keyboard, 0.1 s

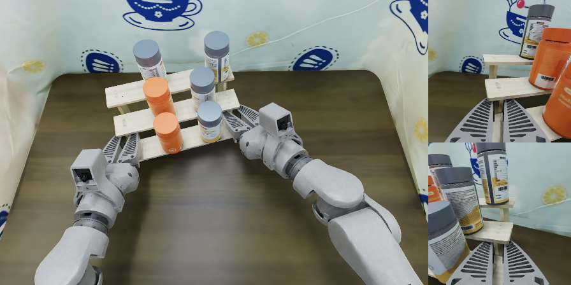R 22 576 374, -53 35 77, 84 12 53, 20. L -217 574 307, 3 36 93, 100 -10 0, 19. Camera 663, -2 90 44, 100 2 0

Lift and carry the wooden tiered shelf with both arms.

R> f1 x7 L> f1 x7
